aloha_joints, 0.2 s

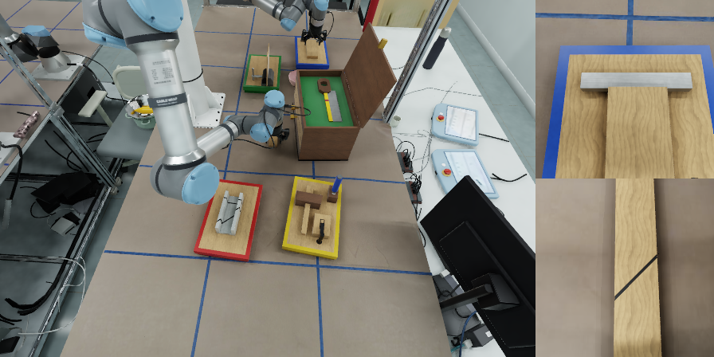R joints 34 -73 98 -63 117 -19, 407 -231 29, 1 21 -98, 100 -1 1, 63. L joints -58 -115 -82 -88 -112 -126, 614 545 85, -1 34 -94, 100 2 0, 84. Camera 415 -1131 1006, -2 57 -82, 100 5 1
[-1.017, -2.004, -1.437, -1.531, -1.954, -2.196, 0.96, 0.585, -1.282, 1.710, -1.097, 2.040, -0.335, 0.71]

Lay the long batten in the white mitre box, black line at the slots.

[-1.017, -2.004, -1.437, -1.531, -1.954, -2.196, 0.95, 0.580, -1.279, 1.698, -1.089, 2.037, -0.332, 0.71]
